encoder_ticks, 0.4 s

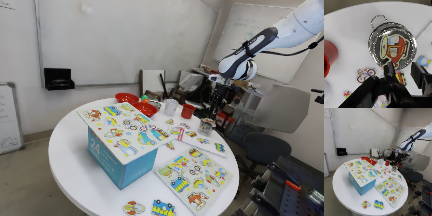R joints -37 45 4 -98 -8 142 -94, 558 -362 159, -1 -2 -100, -92 40 1, 31. Camera 254 499 485, 56 -72 -42, -69 -68 24
1629,2555,2095,932,1960,3669,980,31

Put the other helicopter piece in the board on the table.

1619,2593,2103,957,1963,3684,957,30
